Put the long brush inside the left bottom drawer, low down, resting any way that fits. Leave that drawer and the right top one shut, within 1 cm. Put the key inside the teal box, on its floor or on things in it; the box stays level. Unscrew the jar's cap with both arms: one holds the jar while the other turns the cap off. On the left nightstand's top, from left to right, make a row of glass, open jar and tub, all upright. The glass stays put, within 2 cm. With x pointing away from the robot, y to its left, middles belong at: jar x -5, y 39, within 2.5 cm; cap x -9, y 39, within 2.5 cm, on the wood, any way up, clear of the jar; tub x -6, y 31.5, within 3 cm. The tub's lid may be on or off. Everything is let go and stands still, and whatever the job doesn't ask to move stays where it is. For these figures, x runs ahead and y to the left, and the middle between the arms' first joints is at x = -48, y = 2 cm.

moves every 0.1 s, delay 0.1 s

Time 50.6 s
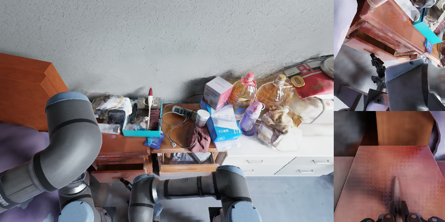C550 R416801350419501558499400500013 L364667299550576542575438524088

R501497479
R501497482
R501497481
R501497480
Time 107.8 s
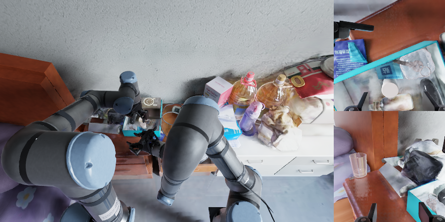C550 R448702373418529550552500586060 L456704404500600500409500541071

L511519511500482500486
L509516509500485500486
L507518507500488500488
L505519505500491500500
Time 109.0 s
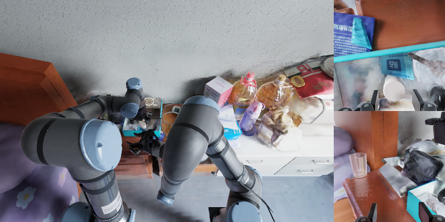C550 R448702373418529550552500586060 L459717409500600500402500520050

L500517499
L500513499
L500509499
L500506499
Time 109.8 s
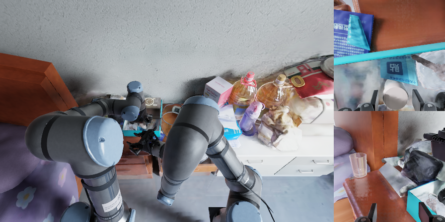C550 R448702373418529550552500586060 L459722408500600500402500519050

hold
L500499499500500500460
L500499499500500500465
L500499499500500500465
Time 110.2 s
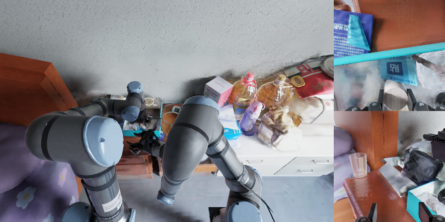C550 R448702373418529550552500586060 L459722408500600500402500519035

L500499500500500500465
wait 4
L500493501
L500487501
L500482501
L500478501
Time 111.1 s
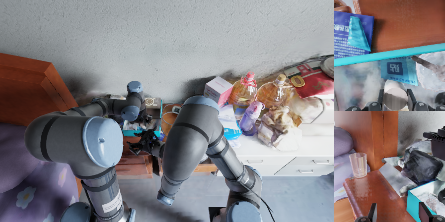C550 R448702373418529550552500586060 L459721408500600500402500519035

L500480501
L499479500
L499479500
L498477499
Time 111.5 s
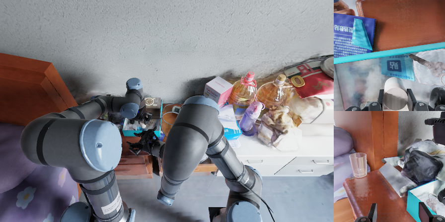C550 R448702373418529550552500586060 L459716408500600500402500519035

L498476499
L498475499
L498475499
L498478499
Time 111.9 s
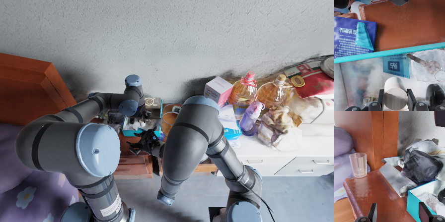C550 R448702373418529550552500586060 L459711408500600500402500519035

L497478499
L496478498
L496477497
L496478497
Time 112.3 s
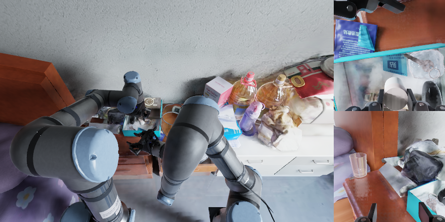C550 R448702373418529550552500586060 L459706407500600500402500519035

L497484498
L497489499
L498494500
L498496501
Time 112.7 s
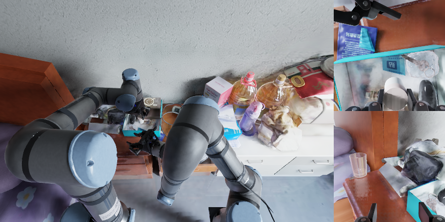C550 R448702373418529550552500586060 L458701406500600500402500519035

L499498501
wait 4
L491498494500497500490
L471496477500489500490
L449495452500480500490
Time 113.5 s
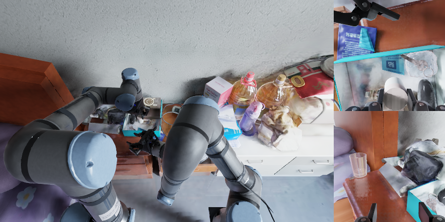C550 R448702373418529550552500586060 L457701406500600500402500519035

L432498429500472500490
L429502418500468500490
L440506425500472500490
L459507445500479500490
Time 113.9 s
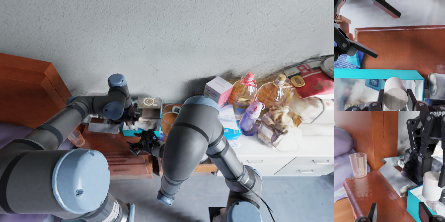C550 R448702373418529550552500586060 L444699391500600500400500499035

L476506465500487500490
L488504481500493500490
L494503490500497500490
L497502495
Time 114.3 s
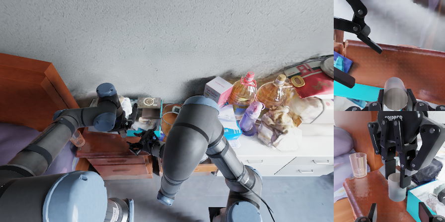C550 R448702373418529550552500586060 L436700381500600500401500486035

L499501497
L500501498
L500501499
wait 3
R495502503
R491504506
R487506508
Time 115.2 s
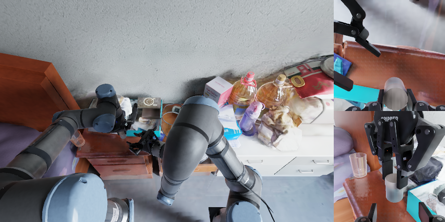C550 R447702373418529550552500586060 L436701380500600500401500485035

R485506510
R488505508
R488505508
R489505508
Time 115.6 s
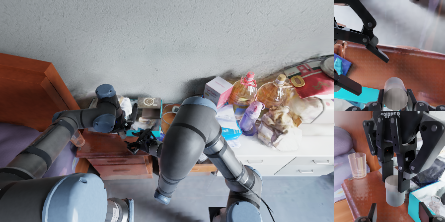C550 R444703375418529550552500586060 L436701380500600500401500485035

R489505508
R489504508
R490504507
R490504507
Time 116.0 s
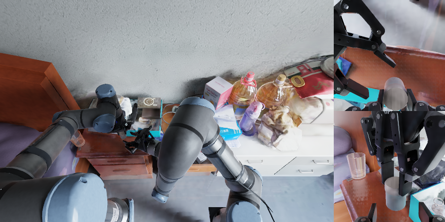C550 R441704377418529550552500586060 L436701380500600500401500485035

R491503506
R492503506
R493503505
R494503505
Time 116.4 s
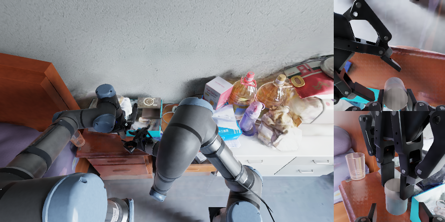C550 R439705378418529550552500586060 L436701380500600500401500485035

R495503504
R495502504
R495502503
R496502503
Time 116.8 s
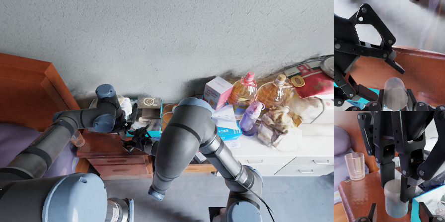C550 R438706379418529550552500586060 L436701380500600500401500485035

R496502503
R497501503
R497501503
R497501502
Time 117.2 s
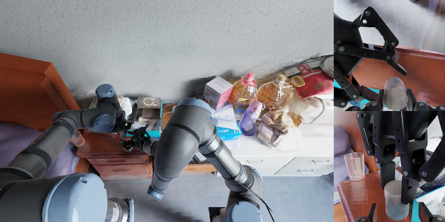C550 R436706380418529550552500586060 L436701380500600500401500485035

R497501502
R497501502
R497501503
R497502503
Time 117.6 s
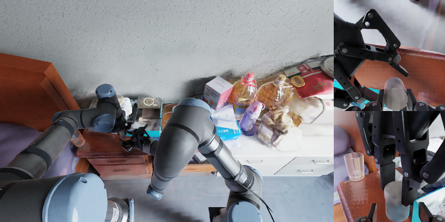C550 R436706380418529550552500586060 L436701380500600500401500485035

R497502503
R497502503
R498501502
R499501501
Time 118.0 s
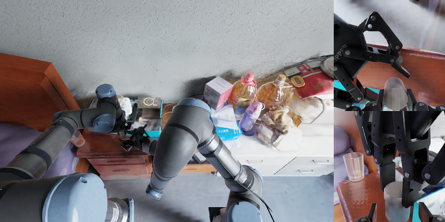C550 R435707381418529550552500586060 L436701380500600500401500485035

R499500501500500500460
R500500501500500500460
R500500501500500500460
hold
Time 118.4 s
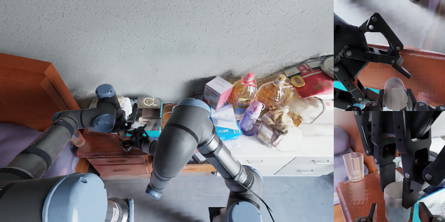C550 R435707381418529550552500586056 L436701380500600500401500485035

R500500500500500500460
R500500500500500500465
R500500500500500500467
R500500500500500500467
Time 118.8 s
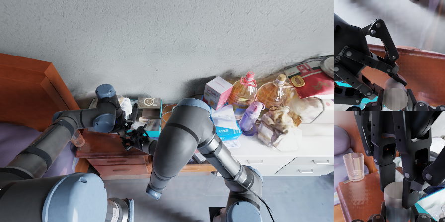C550 R435707381418529549552500586033 L436701380500600500401500485035

R500500500500500500467
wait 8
L500500500500476500490
L500500500500453500490
L500499500500431500490
L500499500500416500490
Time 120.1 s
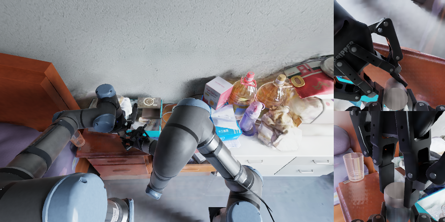C550 R435707381418529549552500586033 L436701380500600500405500469035

L500499500500408500490
L500499500500404500490
L500499500500401500490
L500499500500398500490
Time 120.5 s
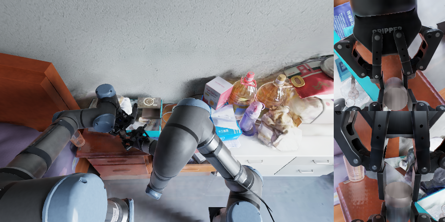C550 R435707381418529549552500586033 L436701380500600500445500416035

L500499500500394500490
L500498500500391500490
L500499499500388500490
L499499499500385500490
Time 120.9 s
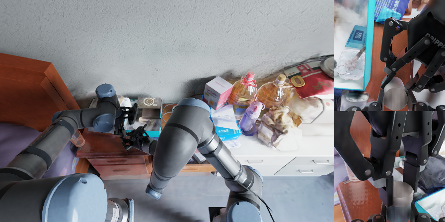C550 R435707381418529549552500586033 L436700380500600500513500401035

L499499499500381500490
L499499499500378500490
L499499499499375500490
L500499499499371500490
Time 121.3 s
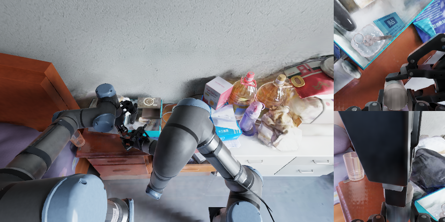C550 R435707381418529549552500586033 L436700380500600500579500439035

L500498499499392500490
L500497499499412500490
L500497499500432500490
L500497499500452500490
